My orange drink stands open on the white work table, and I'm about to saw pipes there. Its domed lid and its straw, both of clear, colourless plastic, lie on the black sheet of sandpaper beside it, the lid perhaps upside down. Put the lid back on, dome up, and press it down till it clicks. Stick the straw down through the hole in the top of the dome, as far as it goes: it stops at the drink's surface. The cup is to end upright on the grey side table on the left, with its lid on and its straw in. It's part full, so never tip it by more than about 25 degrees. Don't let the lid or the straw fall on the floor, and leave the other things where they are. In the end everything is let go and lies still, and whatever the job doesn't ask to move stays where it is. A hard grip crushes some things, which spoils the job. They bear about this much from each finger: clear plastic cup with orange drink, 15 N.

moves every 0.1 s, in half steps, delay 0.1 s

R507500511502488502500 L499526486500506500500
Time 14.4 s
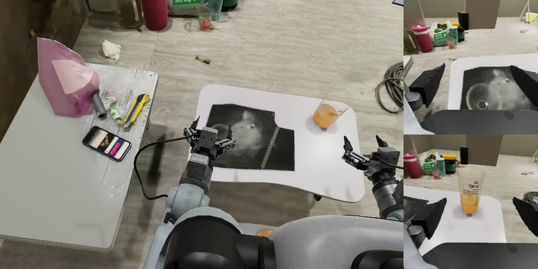C562 R627690351501526597600495501093e631668188 L519693363526527593596501473093e474668205

R513498519506478504500 L498554474500512500500
R529500522506478500500 L492574467498512500500
R527504522504478500500 L490572467498512500500e458476499
R527502524504476502500 L490574465498512502500e458478503
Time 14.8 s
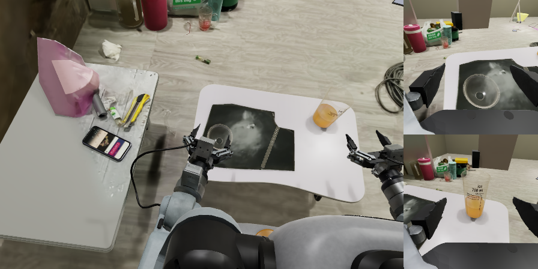C562 R628690354487522597599498513092e638667190 L519700359532525591594500467093e472665204

R525502522504478502500 L494572466498512502500
R527502524506478500500 L496572466498514500500
R525502524506476502500 L494572466498514500500
R529504524504478502500 L492572467498512500500
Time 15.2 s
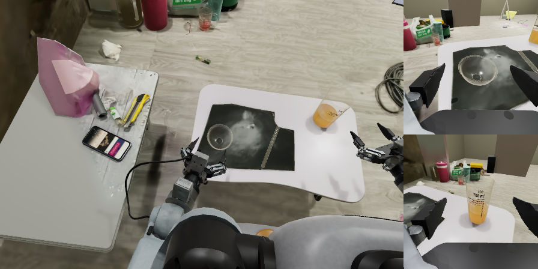C562 R631689358469518593595499531092e649667197 L518712353541524588591500458093e465662204

R530504528506474502500 L495544480498506500500
R532502532508468505500 L496518494
R529506522502482502500
R529508520502484500500
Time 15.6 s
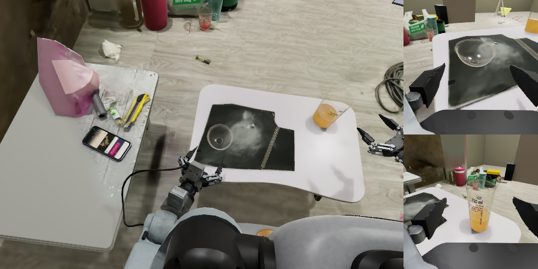C562 R636689364449512585586500551092e661667211 L517721348545525586588500453093e463661205

R515504519504476504500
R528502526504482502500
R517504515502490500500
R511504511502492502500
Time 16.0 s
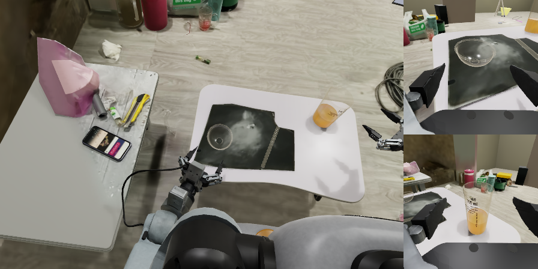C562 R639689367438509578578500563092e666667222 L517721348545525586588500453093e463661205

R509502511502488502500
R513502515502488502500
R515500515502488502500
R513502513502488502500
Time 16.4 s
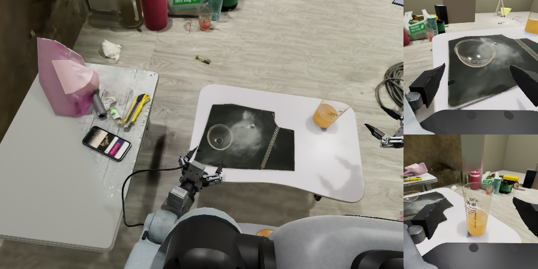C562 R640689369431506572572501569092e668667229 L517721348545525586588500453093e463661205

R513500513502490500500
R509502509
R506500504
hold
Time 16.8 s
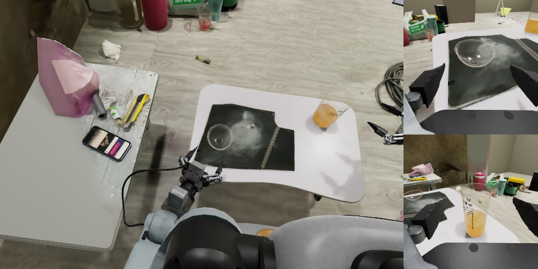C562 R642689371427505568568500573092e669667236 L517721348545525586588500453093e463661205

hold
hold
L511518521
L521536539
L523536548
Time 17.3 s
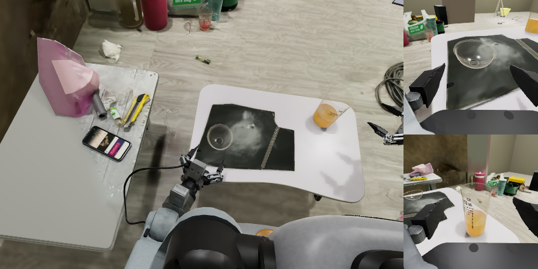C562 R642689371427505568568500573092e669667236 L518722350546525585588500453093e463663207

L521528543
L516516533
L514512525
L511514523
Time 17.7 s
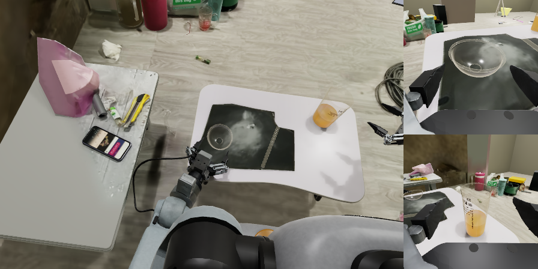C562 R642689371427505568568500573092e669667236 L523727359545525586588500453093e467671215

L511510521
L507508516
L507508512
L505508508
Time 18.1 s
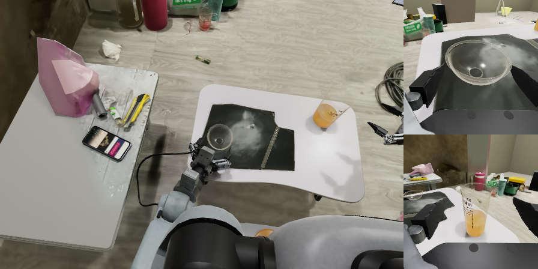C562 R642689371427505568568500573092e669667236 L525728363545525586588500453093e468674218

L505508508498500500495
L505508510498500500495
L505506512500500500494
L504506506498500500494
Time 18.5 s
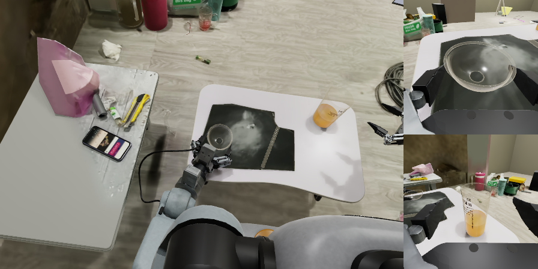C562 R642689371427505568568500573092e669667236 L527728366546525585588500453088e469675220

L502506500498500500494
L500504500500500500494
L500502500500500500494
L500504498500498500494
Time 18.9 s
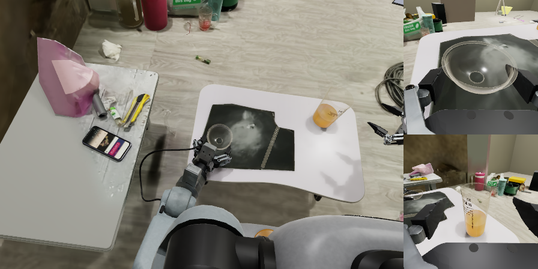C562 R642689371427505568568500573092e669667236 L527729366546525585588500453081e469676221

L500504498500498500495
L500502498500500500495e492498503
Le490496503
L498502498498500500507
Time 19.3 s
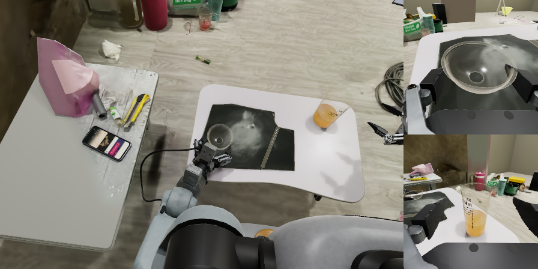C562 R642689371427505568568500573092e669667236 L527729366545525586588500453080e469676221

L500502500
hold
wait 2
L510462503502502502500
L518422503504502504500
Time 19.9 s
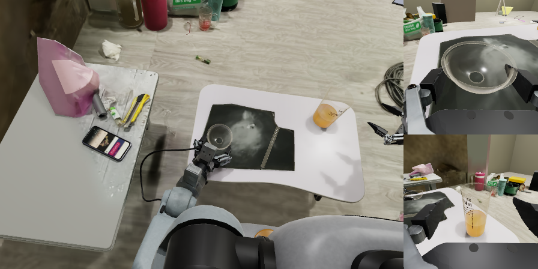C562 R642689371427505568568500573092e669667236 L527728366545526585588500453080e469675221

L541416511514506505500
L559438516518508507500
L567458516515508509500
L543470513510504505500
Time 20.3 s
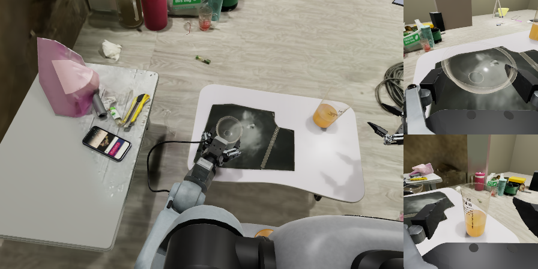C562 R642689371427505568568500573092e669667236 L535717368547523585586509450080e468676222

L541468513512504505500
L553466515515506509500
L569458517515508509500
L541470511510506505500
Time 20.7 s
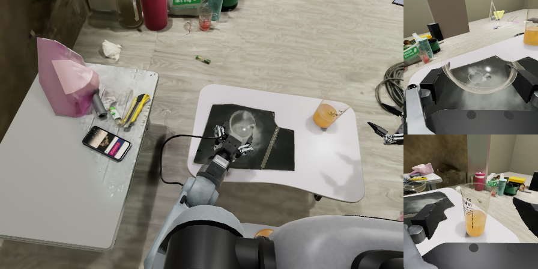C562 R642689371427505568568500573092e669667236 L545712371549519585583518448080e471678226

L541468511512506503500e498508526
L553466515515506509500
L567460516515508509500
L539474511508504505500
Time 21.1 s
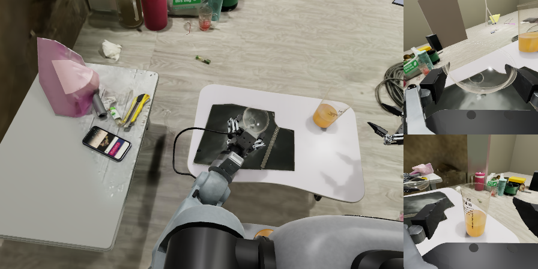C562 R642689371427505568568500573092e669667236 L556706373552514585580528447080e472681231

L539474511510504505500
L553466515515508509500e501512540
L567458516515510509500e503514552
L537476510510504507500
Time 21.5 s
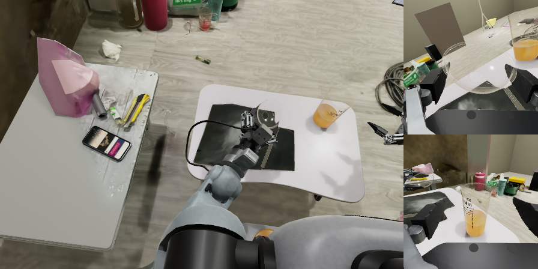C562 R642689371427505568568500573092e669667236 L566700376554510583576536446080e475684237

L540476509510504505500
L553470514513506509500
L567458518515508509500
L539474511510506505500e497504542
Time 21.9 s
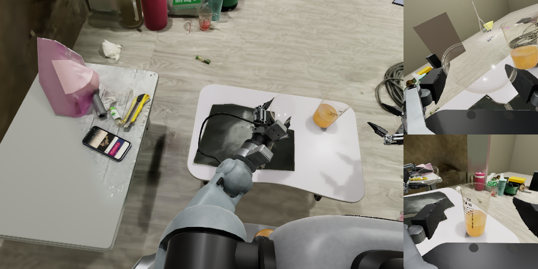C562 R642689371427505568568500573092e669667236 L574696378557508582572544446080e476686243

L540476509510506505500e495502544
L551474513513506511500
L567460516515508509500
L539474511510506505500
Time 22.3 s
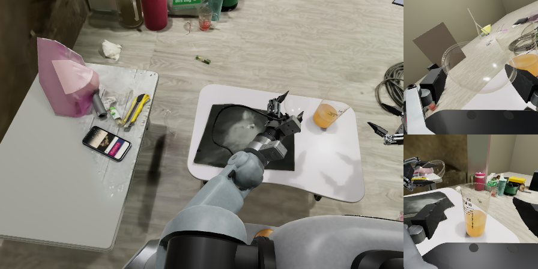C562 R642689371427505568568500573092e669667236 L585690381560504580566554448080e478687253

L537478510510506507500e501500542
L553472514513506509500e506500557
L565458516517508509500
L542476509510506507500
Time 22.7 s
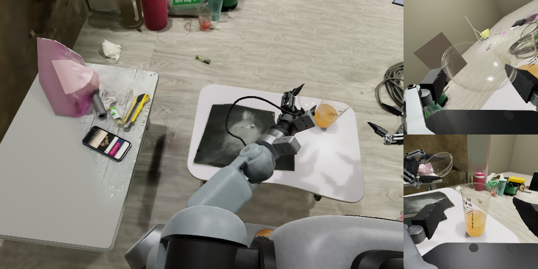C562 R642689371427505568568500573092e669667236 L593685383563501578562561450080e480688261

L514494503528502532500
L502500500550500561500
L502496500558500570500e447470569
L504490498560502568500e451466571
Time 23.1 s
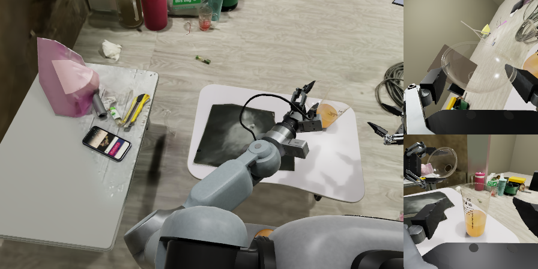C562 R642689371427505568568500573092e669667236 L598684384564501577542584465080e478686270

L506492494560504568500
L504496496558502570500
L504496496558502568500
L504492496558504568500
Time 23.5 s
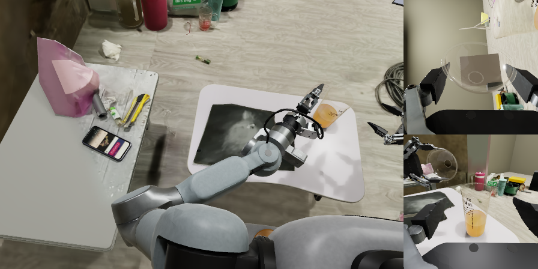C562 R642689371427505568568500573092e669667236 L598683384564500577485598512080e469678285

L504498498558502570500e485474539
L504494498558500570500e492480530
L504498496556500568500
L502496498558502568500
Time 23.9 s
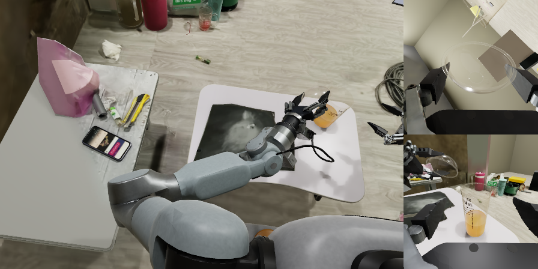C562 R642689371427505568568500573092e669667236 L598683384564500577441564549080e466673294

L528500508545504541500
L557502514533506514500
L567510516530506508500
L565512520529504510500e567524510
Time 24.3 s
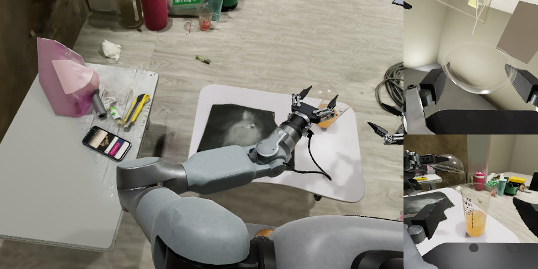C562 R642689371427505568568500573092e669667236 L606681385567492574431529566080e471671301

L533510518516502507500e540518499
L527510516512500503500
L533508516518502505500
L543508511518504505500
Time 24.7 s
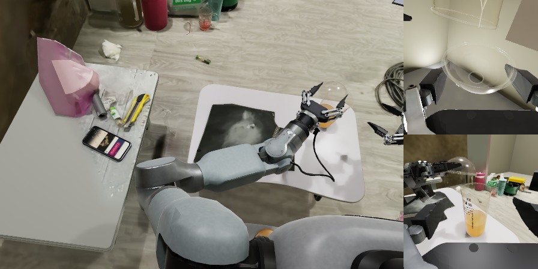C562 R642689371427505568568500573092e669667236 L615682387569483570431516571080e480674302

L519504511510500503500
L515506509508500503500e522510493
L520502507510502503500e527512492
L517504509508500503500
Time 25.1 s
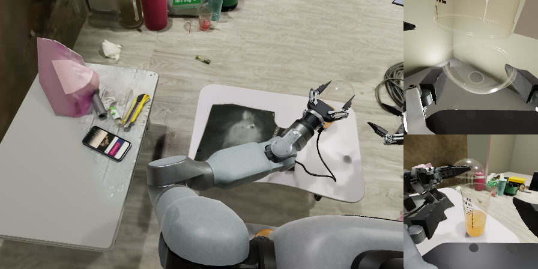C562 R642689371427505568568500573092e669667236 L621683388571478567433508573080e487675303

L511506509506500502500
L514504507506500502500
L514500507508500503500
L516498507508502503500
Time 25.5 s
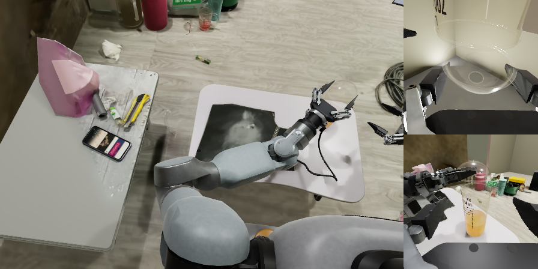C562 R642689371427505568568500573092e669667236 L624684389571477566433504574080e490676303

L512500507506502502500
L506500506
L504500502
hold
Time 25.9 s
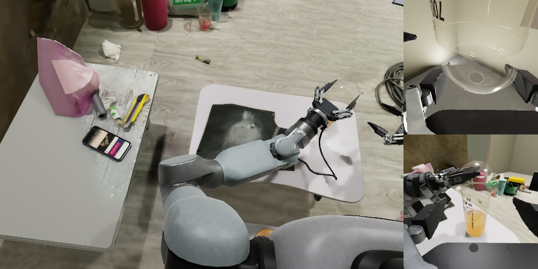C562 R642689371427505568568500573092e669667236 L626684390572475564433500575080e493676305

hold
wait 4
L500506500498500502500
L500512500496500504500
L500510498
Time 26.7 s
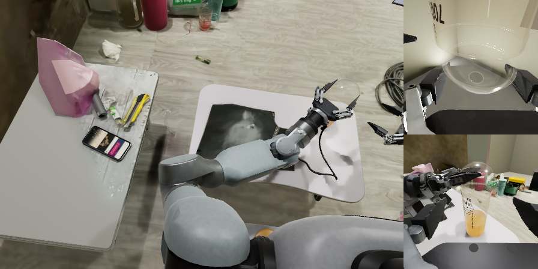C562 R642689371427505568568500573092e669667236 L626684390573476565433500575080e493676305

L500512500496500504500
L500516500494500506500
L498512498496500504500
L500510498496500506500
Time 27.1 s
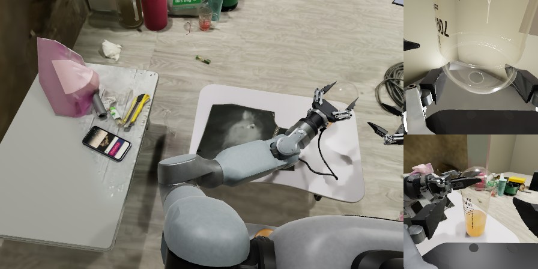C562 R642689371427505568568500573092e669667236 L627687390573480565433500575080e492676305

L500514500493500508500
L498506500494500506500
L498508500496500506500
L498514500496500506500
